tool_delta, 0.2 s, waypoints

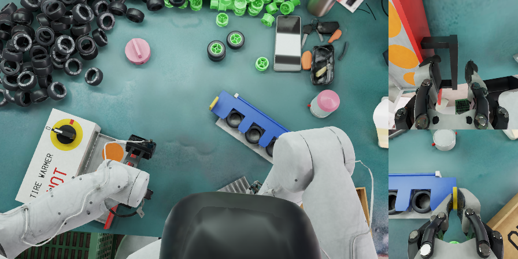R 268 1242 131, 49 56 67, 81 0 -58, 6. L -150 1253 60, 1 100 0, 94 -1 -34, 38. Camera 1299, 0 99 17, 100 0 0

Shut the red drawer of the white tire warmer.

R500500500500500500494 L501498501502500499462
